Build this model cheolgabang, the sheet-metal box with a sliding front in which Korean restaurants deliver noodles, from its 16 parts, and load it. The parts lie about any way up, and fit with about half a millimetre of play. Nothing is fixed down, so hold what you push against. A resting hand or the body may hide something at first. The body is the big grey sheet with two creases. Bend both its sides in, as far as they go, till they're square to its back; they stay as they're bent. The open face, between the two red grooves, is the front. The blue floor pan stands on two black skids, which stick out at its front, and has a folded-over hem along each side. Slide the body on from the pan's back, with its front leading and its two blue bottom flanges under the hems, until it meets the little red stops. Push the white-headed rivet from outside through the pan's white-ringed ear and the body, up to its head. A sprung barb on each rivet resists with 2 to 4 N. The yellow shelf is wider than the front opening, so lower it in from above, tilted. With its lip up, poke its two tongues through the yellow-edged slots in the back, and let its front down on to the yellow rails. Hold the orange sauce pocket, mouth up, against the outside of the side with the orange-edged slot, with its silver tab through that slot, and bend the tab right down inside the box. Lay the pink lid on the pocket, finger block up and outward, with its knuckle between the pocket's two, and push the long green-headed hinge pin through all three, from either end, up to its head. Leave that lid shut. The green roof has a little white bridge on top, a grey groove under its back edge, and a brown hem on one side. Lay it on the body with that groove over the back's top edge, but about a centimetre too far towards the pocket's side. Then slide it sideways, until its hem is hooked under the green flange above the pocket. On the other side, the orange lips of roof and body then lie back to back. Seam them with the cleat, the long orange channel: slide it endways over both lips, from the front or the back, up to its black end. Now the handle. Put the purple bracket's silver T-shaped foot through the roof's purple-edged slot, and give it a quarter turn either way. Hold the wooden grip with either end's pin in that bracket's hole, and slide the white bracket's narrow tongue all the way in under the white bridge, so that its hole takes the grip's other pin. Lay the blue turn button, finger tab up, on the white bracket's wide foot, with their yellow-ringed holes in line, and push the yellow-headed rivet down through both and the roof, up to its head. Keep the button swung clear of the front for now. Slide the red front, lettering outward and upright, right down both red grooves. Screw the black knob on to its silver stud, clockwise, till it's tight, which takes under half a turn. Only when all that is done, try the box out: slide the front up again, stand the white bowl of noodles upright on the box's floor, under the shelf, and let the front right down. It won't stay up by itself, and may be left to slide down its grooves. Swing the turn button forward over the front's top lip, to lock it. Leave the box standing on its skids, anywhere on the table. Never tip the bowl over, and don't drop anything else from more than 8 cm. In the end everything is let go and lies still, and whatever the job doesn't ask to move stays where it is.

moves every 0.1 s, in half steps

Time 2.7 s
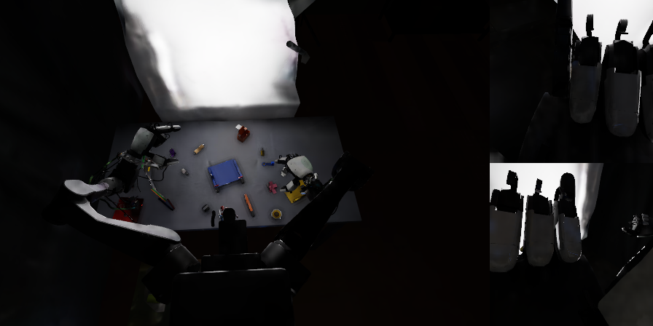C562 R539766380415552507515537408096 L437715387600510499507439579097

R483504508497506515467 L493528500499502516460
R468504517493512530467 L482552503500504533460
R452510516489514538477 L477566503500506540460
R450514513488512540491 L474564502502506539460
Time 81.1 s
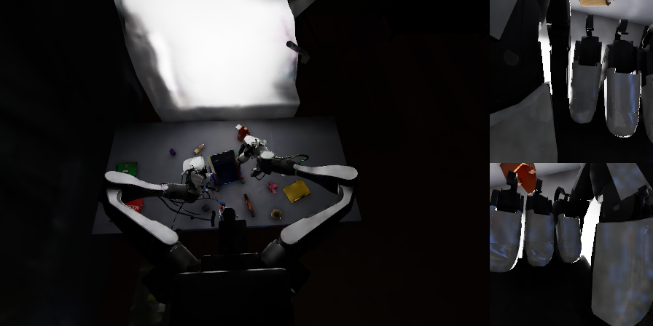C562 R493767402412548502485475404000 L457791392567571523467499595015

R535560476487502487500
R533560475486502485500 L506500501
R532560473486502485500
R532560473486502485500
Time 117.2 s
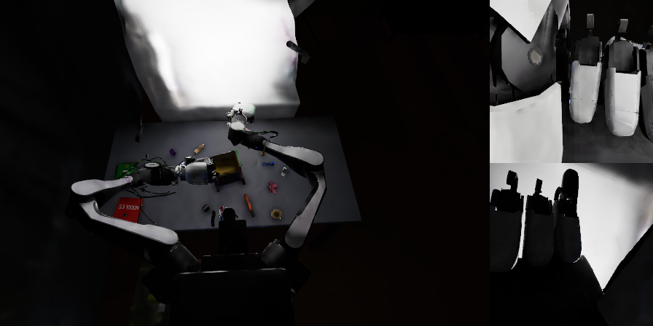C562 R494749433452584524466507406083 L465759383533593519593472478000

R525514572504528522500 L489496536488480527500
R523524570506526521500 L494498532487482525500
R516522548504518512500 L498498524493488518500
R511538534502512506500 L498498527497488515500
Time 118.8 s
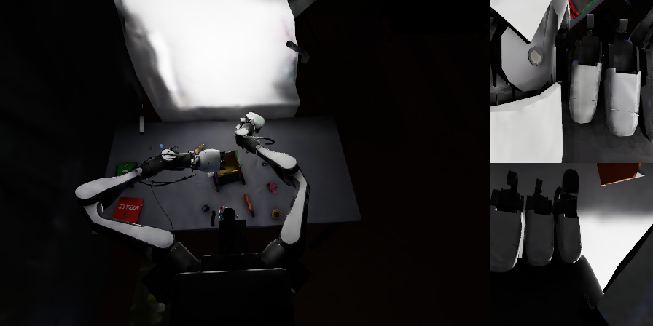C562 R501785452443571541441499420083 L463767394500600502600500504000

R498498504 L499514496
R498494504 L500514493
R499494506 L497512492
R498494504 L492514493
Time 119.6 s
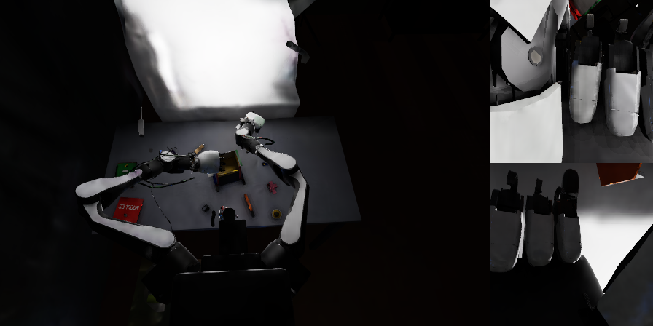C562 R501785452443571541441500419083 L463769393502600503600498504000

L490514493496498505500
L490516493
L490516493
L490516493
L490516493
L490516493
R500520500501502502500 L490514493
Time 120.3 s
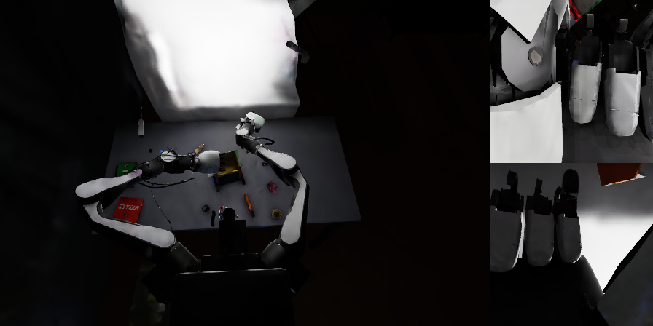C562 R501785452444571541441500419083 L463769393502600503600498505000

R498536501 L490514493
R500544497 L490516493
R499532496 L490516493
R499522498 L490516493
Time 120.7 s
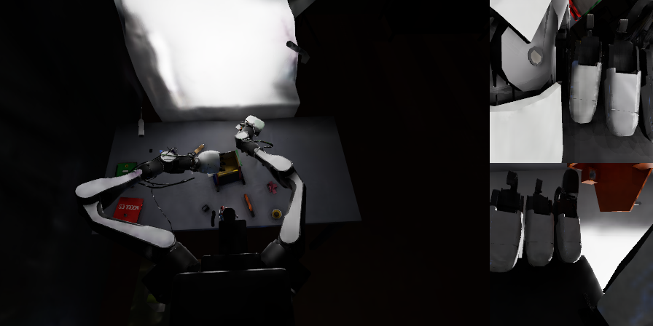C562 R501792452443571542440500420083 L463769393502600503600498505000

R498520501 L490514493
R498518501 L490516493
R499514498 L490516493
R499514498 L490516493
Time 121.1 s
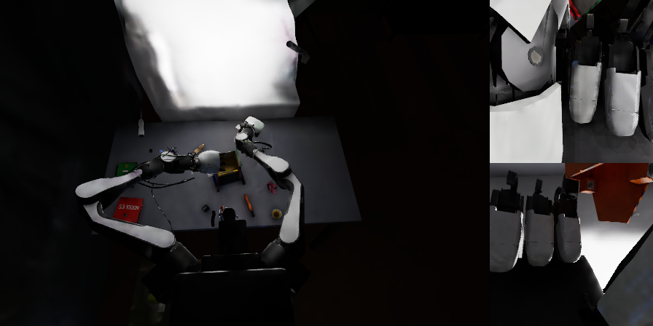C562 R500794453443570542440500420083 L463769393502600503600498505000

R500514500 L490514493
R500518497 L491514492
R500518497 L491516492
R499512498500500500491 L490516493
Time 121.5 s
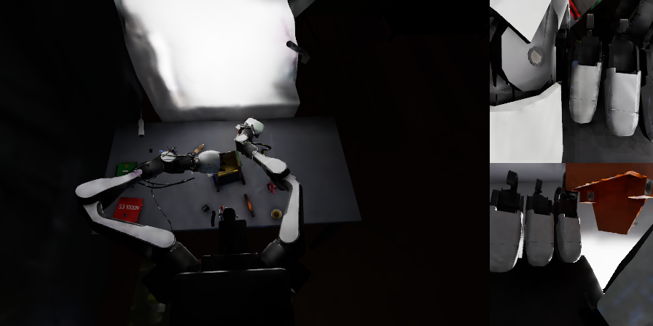C562 R500797453443570543440500420083 L463769393502600503600498505000

R500504500500500500491 L490516493
R500500500500500500494 L490516493
L490514493
L490514493
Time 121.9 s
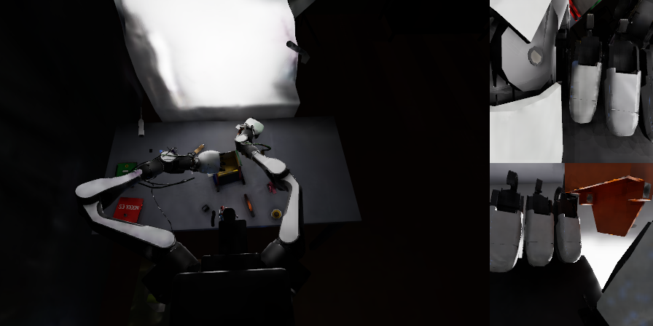C562 R500797453443570543440500420079 L463769393502600503600498505000

L490516493
L490516493
R500500500500500500484 L490516493
R500500500500500500484 L490514493
R500500500500500500489 L490516493
L491516492
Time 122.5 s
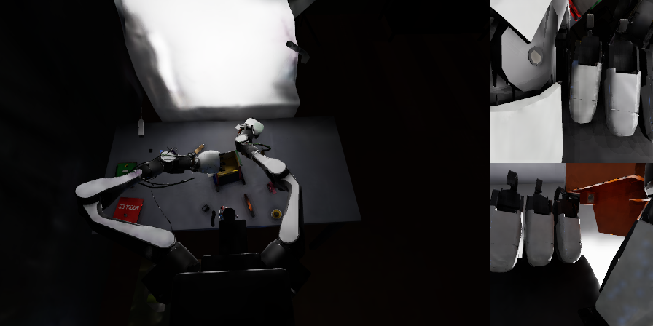C562 R500797453443570543440500420064 L463769393502600503600498505000

L491514492
L490516493
L491516494
R500500500500500500460 L490514493
R500500500500500500460 L491514492
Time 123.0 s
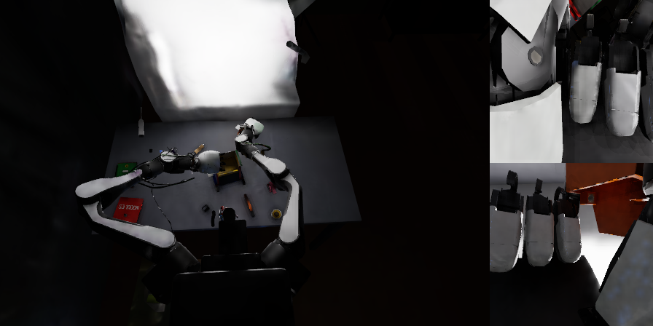C562 R500797453443570543440500420062 L463769393502600503600498505000

R500502500500500500460 L491516492
R500500500500500500460 L490514493
R500500500500500500460 L490514493
L490516493
L491516494
L490516493
L491514492
L491514492
L491516492
L490516493
L490516493
R502474499 L490520490
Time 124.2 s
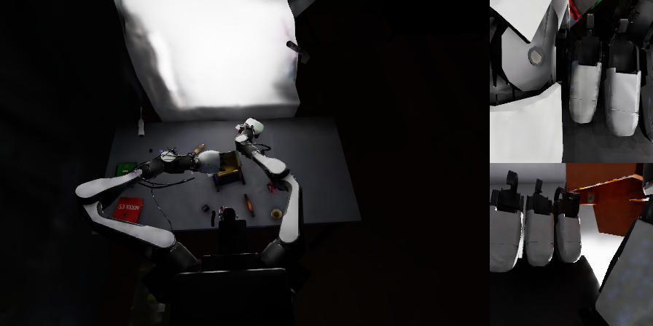C562 R500797453443571542441500420062 L463769393502600503600498505000

R504446499 L487526487
R510438477500494503490 L487526487
R526440462502488503490 L487524487495500506500
R534458459501488502490 L487524487495500506500
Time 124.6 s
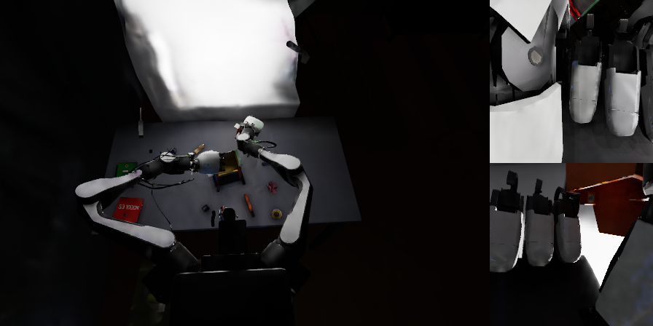C562 R499788448440570539445499416062 L463769393503600504600497505000

R540480450501486502490 L487524487495500506500
R535492438501480502490 L486524488495500506500
R537500426498476501490 L486524488495500506500
R528498451498484501490 L487524487495500506500
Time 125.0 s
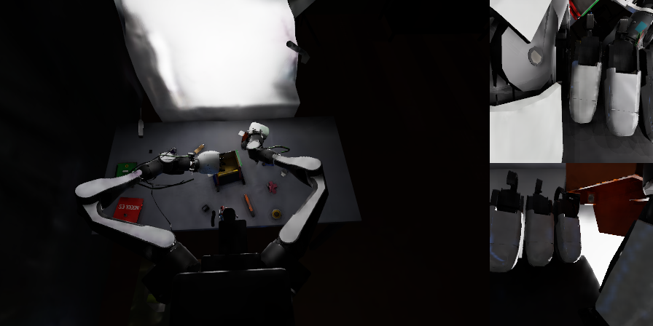C562 R505787437434569531456498410062 L463769393503600504600497505000

R526494452501482502490 L487524487495500506500
R524492442504474505490 L486524488495500506500
R520496444501474502490 L486524488495500506500
R524500449500472500490 L487524487493500508500
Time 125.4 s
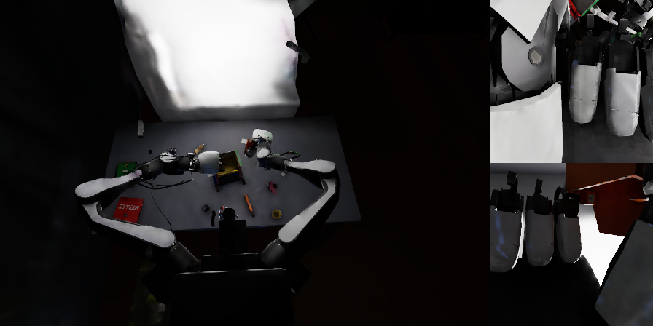C562 R508787426428567520472498404062 L463769393503600504600497505000

R517496449501468504490 L487524487493500508500
R511496449502462503490 L489524488495500506500
R511500452501460502490 L489524488495500506500
R510500460501460502490 L489524486495500506500
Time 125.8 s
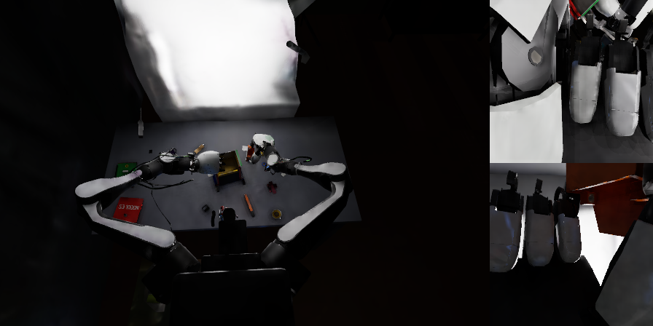C562 R508786417422562502496498400062 L463769393503600504600497505000

R512500466503460500490 L487524487495500506500
R511502469503462498490 L487524487495500506500
R510504470505462496490 L486524488493500508500
R511504484504476495490 L487524487493500508500
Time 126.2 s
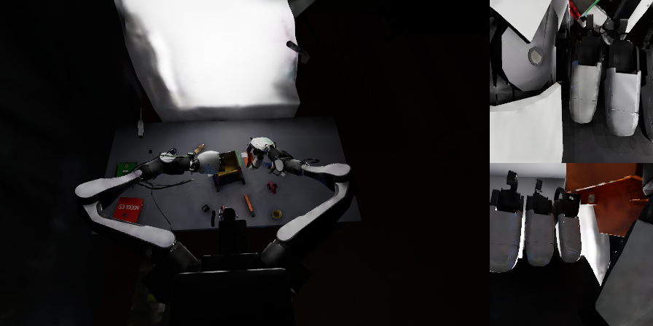C562 R507786409421559482520498402062 L463769393503600504600497505000

R508508494504486492490 L489524488495500506500
R495504496502492499490 L487524487495500506500
R488504494503494500490 L487524487495500506500
R488504494503494500490 L487524487492500506500
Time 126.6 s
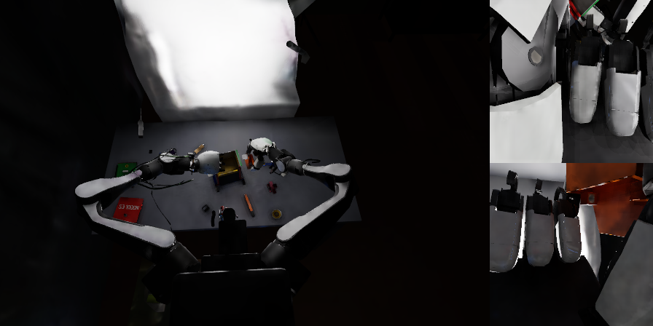C562 R507786409423561479526499403062 L463769393503600504600497505000

R484502492 L487524487493500508500
R484502492500494500490 L487524487495500506500
R485502494501494502490 L489524488495500506500
R491502494 L487524487495500506500
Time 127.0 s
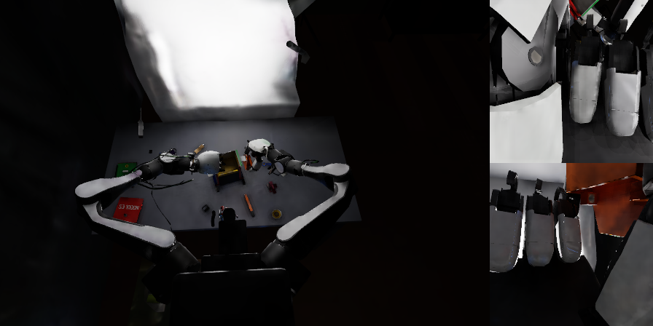C562 R505787407424561477529499404062 L463769393503600505600497505000

R496502498 L489524486492500506500
L487524487492500506500
L487524487495500506500
L489524488495500506500
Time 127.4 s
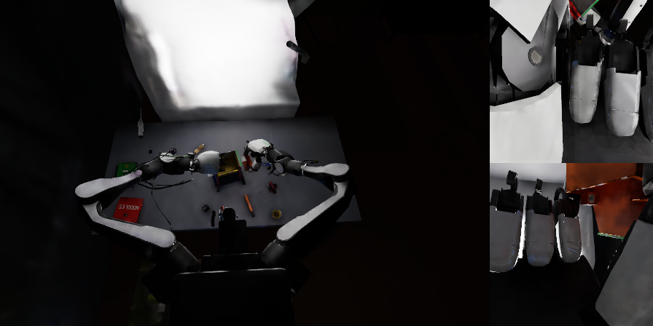C562 R505787407424561476529500404062 L463769393503600504600497505000

L487524487495500506500
L487524487493500508500
L487524487493500508500
L489524488495500506500
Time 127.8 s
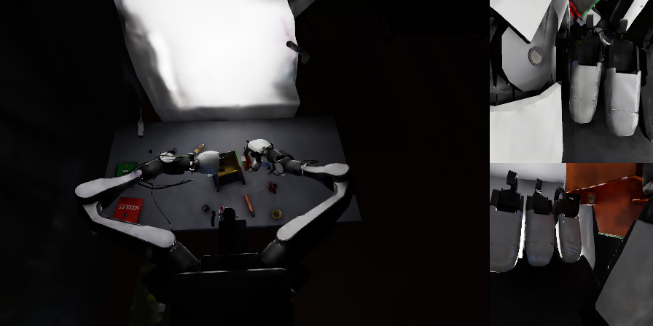C562 R505787407424561477529500404062 L463769393503600504600497505000

L489524486495500506500
L489524486495500506500
R500498500 L487524487495500506500
R498496501500498503490 L487524490495500506500
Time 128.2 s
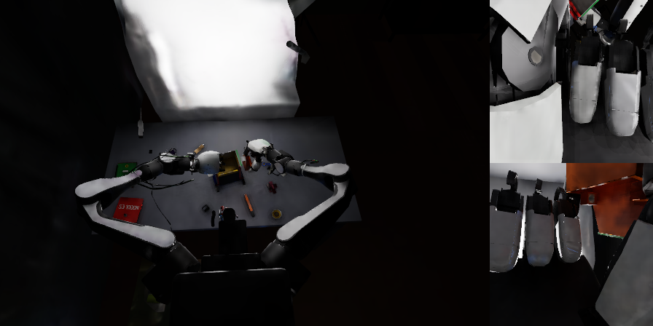C562 R504787407423560476529500404062 L463769393503600505600497505000

R493496498 L486524488493500508500
R493500498 L487524487492500506500
R491500494 L489524488494500505500
R488498494 L489524488495500506500
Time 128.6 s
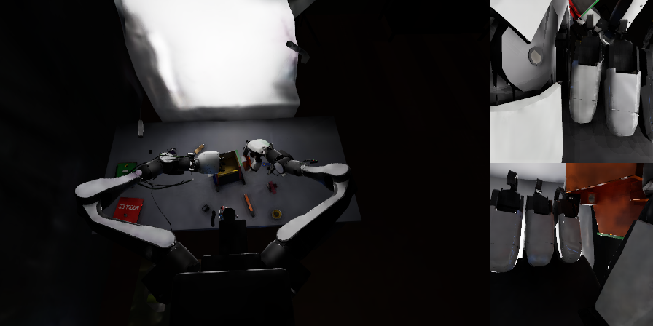C562 R504787407424561476530500405062 L463769393503600504600497505000

R486498495 L487524487495500506500
R486498495 L489524486495500506500
R492502496 L487524487493500508500
R496506498 L487524490493500508500
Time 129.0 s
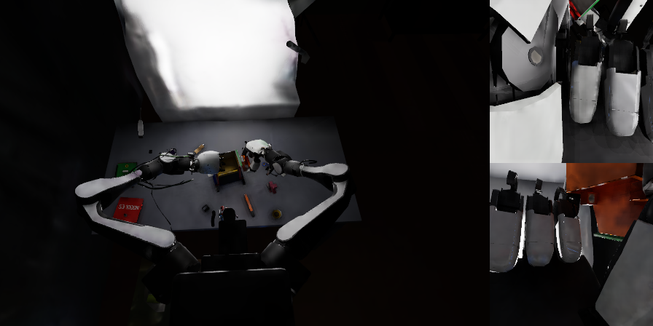C562 R503787406424560476530500405062 L463769393503600504600497505000

R498508501 L487524490495500506500
R498510501 L489524486495500506500
R498506501 L489524486495500506500
R500504500 L487524487495500506500
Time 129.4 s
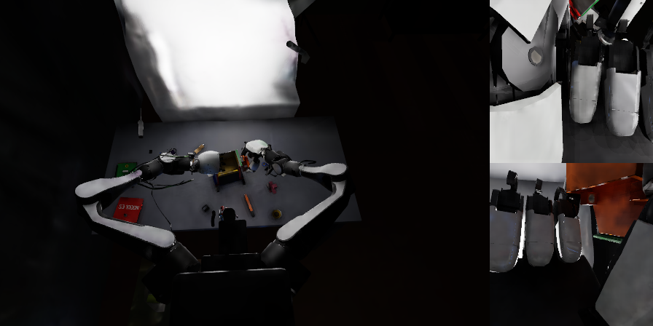C562 R502788406423559476530500405062 L463769393503600504600497505000

L486524488495500506500
L486524488493500508500
L487524487493500508500
L487524487495500506500
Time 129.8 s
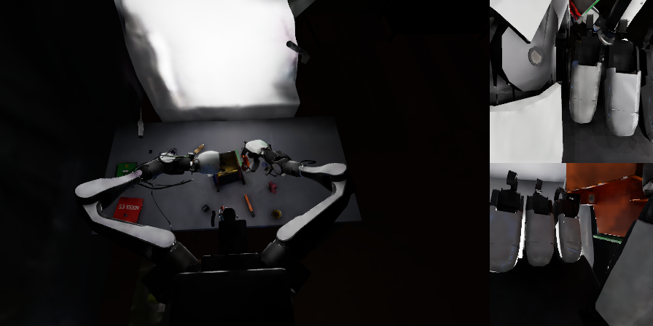C562 R502788407423559476530500405062 L463769393503600504600497505000

L487524487495500506500
L487524487494500505500
R502498499502498493490 L487524487492500506500
R500492500504498489490 L487524487493500508500
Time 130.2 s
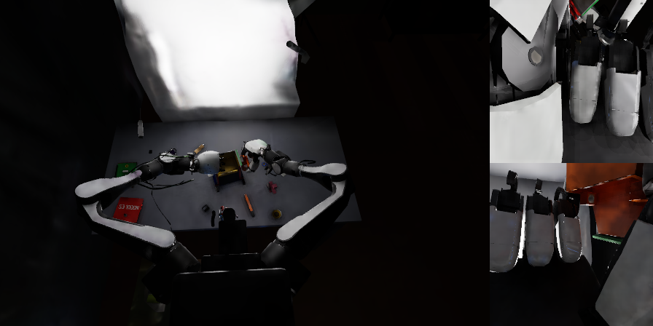C562 R502788407425562477531502405062 L463769393503600504600497505000

R494492495503498490490 L489524488495500506500
R488494491500498493490 L489524488495500506500
R486496491 L487524487495500506500
R483496488499500496490 L489524486495500506500
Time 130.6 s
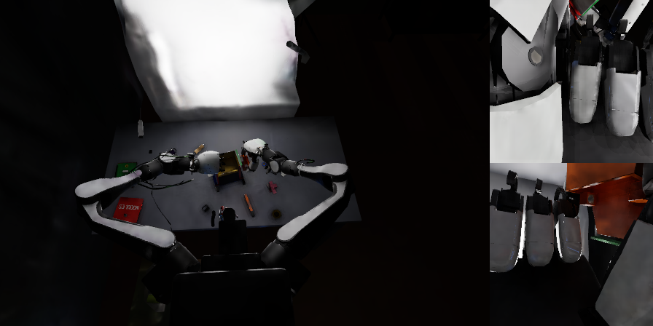C562 R502787407430568478531502405062 L463769393503600504600497505000

R480494487501498492490 L490524487495500506500
R477494487498500494490 L487524490493500508500
R475496487496500498490 L487524490493500508500
R475496487499500498490 L490524487495500506500
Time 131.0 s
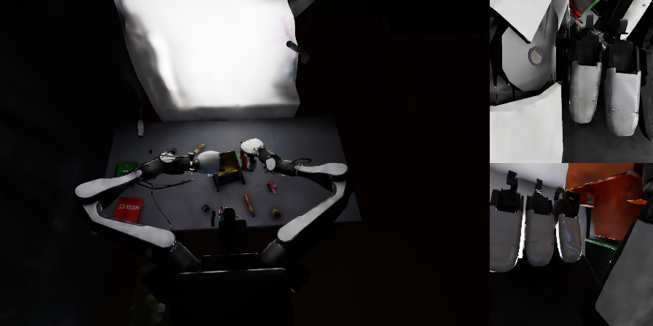C562 R501787407435573480531501405062 L463769393503600504600497505000

R476496488500500497490 L487524487495500506500
R480498487 L489524486495502506500
R482498489 L489524488495500506500
R486498491 L489524488495500506500
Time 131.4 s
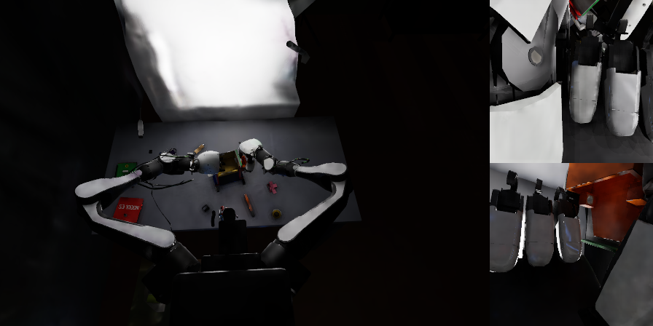C562 R500787406437575481531501405062 L463769393503600504600497505000

R488498491 L489524486494500505500
R488498491 L489524486494500505500
R491498492 L489524486493500508500
R494498495 L489524488493500508500
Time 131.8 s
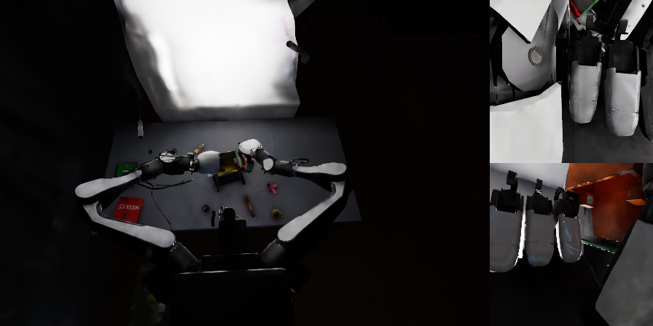C562 R499787406436574480531501405062 L463769393503600504600497506000

R496498495 L489524488495502506500
R496498495 L490524487495502506500
R496498495 L490524487495500506500
R500500500 L490524487495500506500
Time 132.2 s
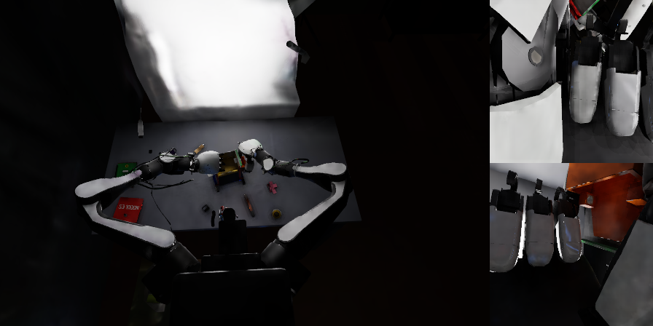C562 R499787406436574480531501405062 L463769393503600504600497505000

L489524488495500506500
L489524488495500506500
L489524488495500506500
L489524488495500506500
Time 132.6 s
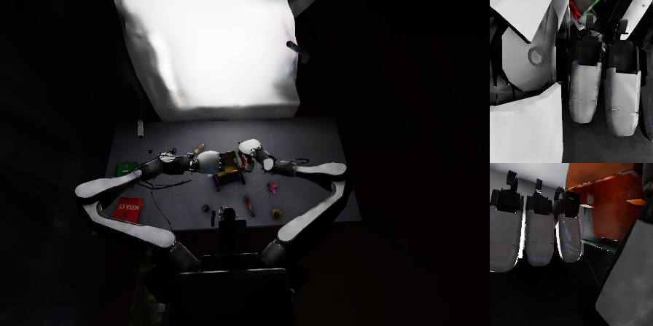C562 R499787406436574480531501405062 L463769393503600504600497505000

R496500498502502496490 L490524487495500506500
R495498496503502490490 L490524487495500506500
R491498494503502490490 L489524488495500506500
R490500493504502492490 L489524488495500506500
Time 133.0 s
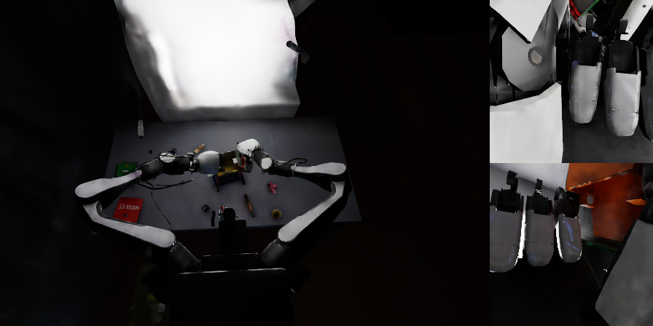C562 R498786406441579482531502405062 L463769393503600504600497505000

R488502491504504492490 L489524488495500506500
R487502490503502490490 L490524487492500506500
R491502494501500494490 L490524487493500508500
R494502499500500497490 L489524488495500506500
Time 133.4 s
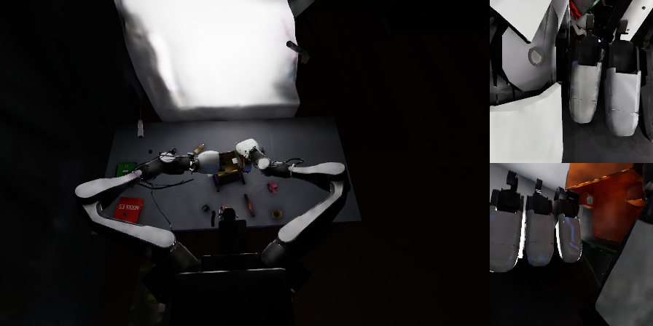C562 R498786406445582486529503404062 L463769393503600504600497505000

R500502503 L490524487495502506500
L490524487495500506500
L490524487495500506500
L490524487495500506500
L489524488495500506500
L489524488495500506500
L489524488495500506500
L489524488495500506500
L489524488495500506500
R508500504 L489524488495500506500
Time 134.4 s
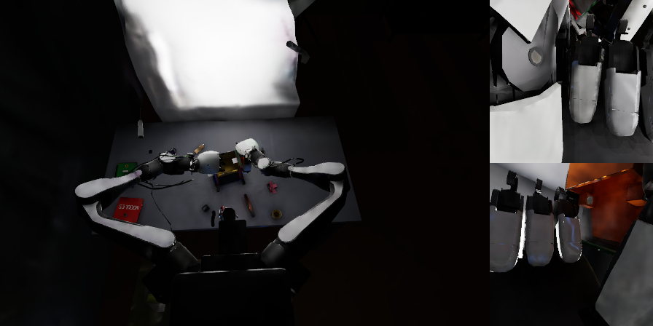C562 R498786406445582485529503404062 L463769393503600504600497505000

R516498508500500497490 L490524487495500506500
R516498508 L490524487495500506500
R515498506 L489524488495500506500
R515498506 L489524488495500506500
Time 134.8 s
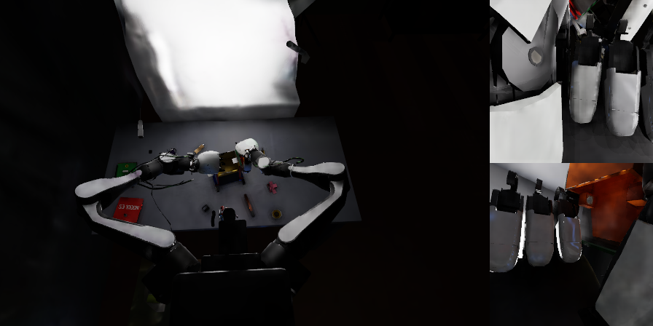C562 R498786406446583484531502405062 L463769393503600504600497505000

R515498506 L489524488495500506500
R515498506 L489524488495500506500
R515498506 L489524488493500508500
R511498504 L495500494498500504500
R508498504 L503478498503500500500
R506500505 L501452502503502500540
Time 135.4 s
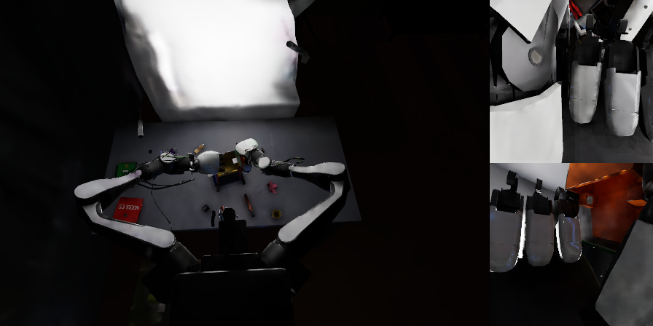C562 R499786406446583484531502405062 L463767393502600503600498506002

R505500504 L501428504504504499540
R502500503 L496442508508504501540
L504476515514514502540
L513500520518524504540
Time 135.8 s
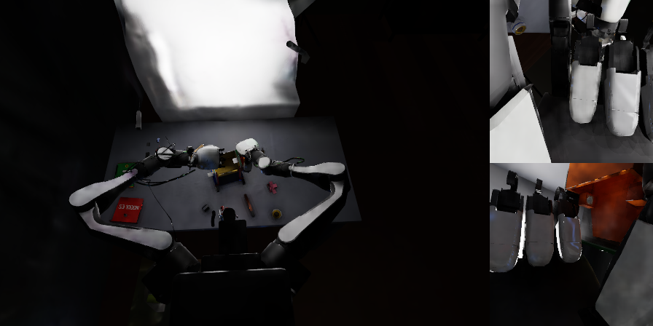C562 R499786406446583484530502405062 L464758394502599510600498498043

L524506522518528501540
L525506523518528501540
L526508521517528499534
L526510521518530501523
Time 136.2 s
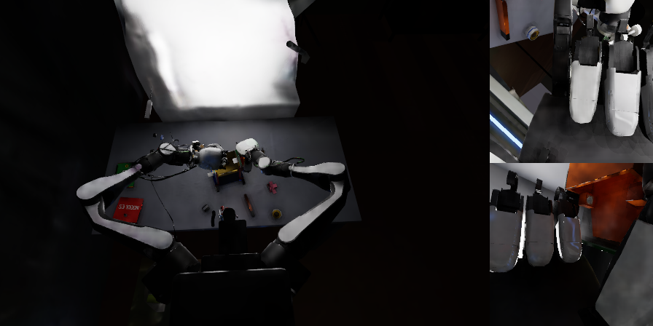C562 R499786406446583484530502405062 L468758399505597525598501478081

L526512521518530501513
L527512522518530501508
L527512522518530501506
L527512522518530501505
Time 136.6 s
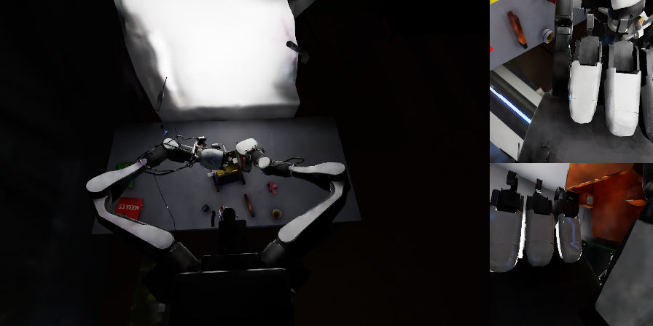C562 R499786406446583484530502405062 L473760404511592538591506459088

L525512519517526502500
L522510516514522502500
L518508514511520502500
L510508507506512501500
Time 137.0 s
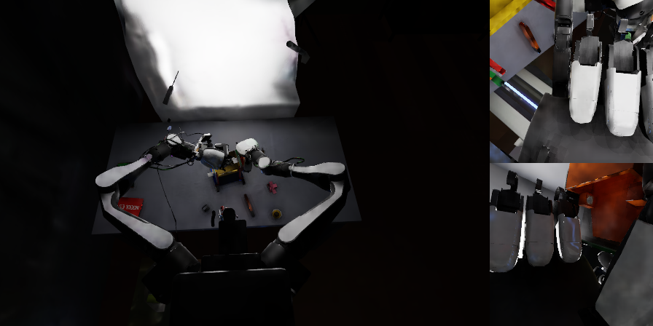C562 R499786406446583484530502405062 L476761407516588545584511448089

L509506506504510502500
L510506507507510502500
L511506512510512503500
L511506512510514500500
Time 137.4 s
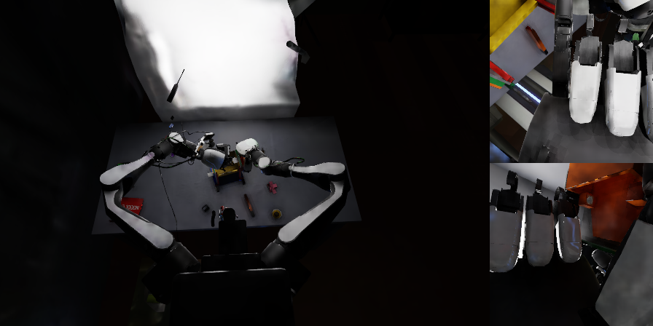C562 R499786406446583484530502405062 L478762409518586547581515443089

L509504508507512500500
L505504504
L503504500
hold
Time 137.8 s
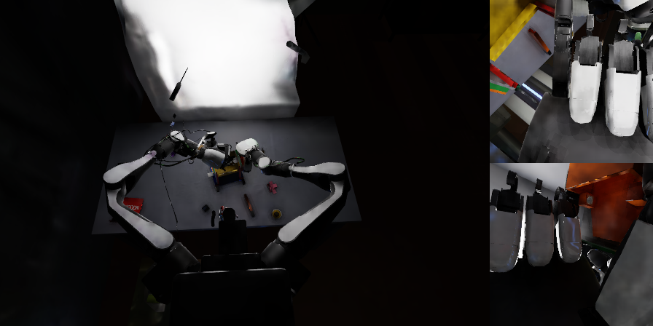C562 R499786406446583484530502405062 L479762410521584549578516439089

hold
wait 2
R492500496 L500510503
R483500491498500501490 L499520506500498503500
R487500493 L500528503
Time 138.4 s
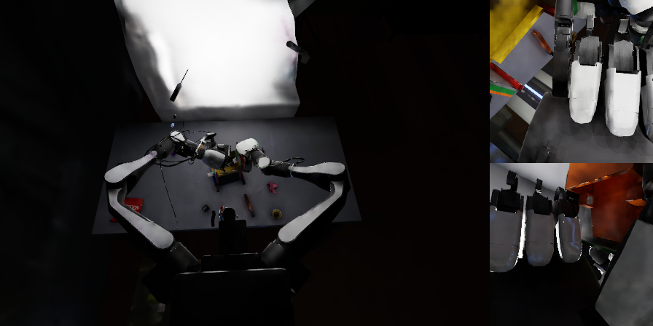C562 R499786406446583485529502404062 L479764410520585549578517439089

R490500493 L501528502
R494500495 L498528504
R495500496 L497528502
R496500498 L498528501
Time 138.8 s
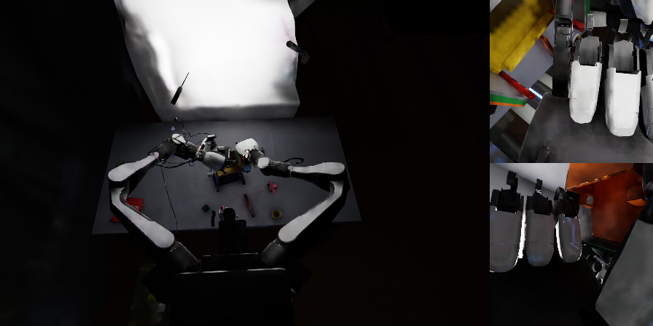C562 R498786406446583485529502404062 L479769410521584550578516439089

R495500496 L501532502
R496500498 L501524502
R496500498 L506524501
L511520502
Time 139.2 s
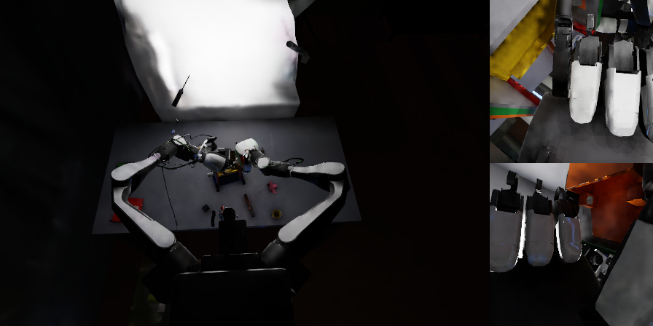C562 R498786406446583485529502404062 L479772411520585549578517439089

L512516503
L515510503
L519502505
L516500505
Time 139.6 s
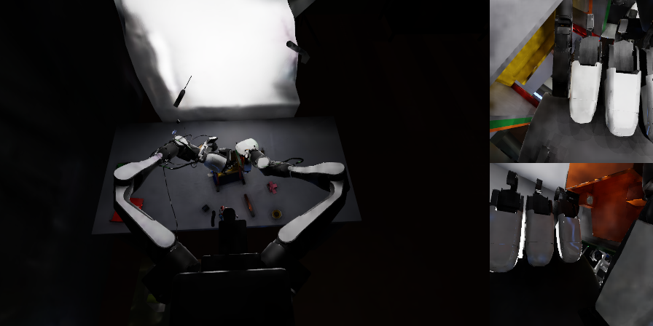C562 R498786406446583485529502404062 L479774412519585549578517439089

L520500503
L521498504
R498500497 L519498505
R496500495 L518498504
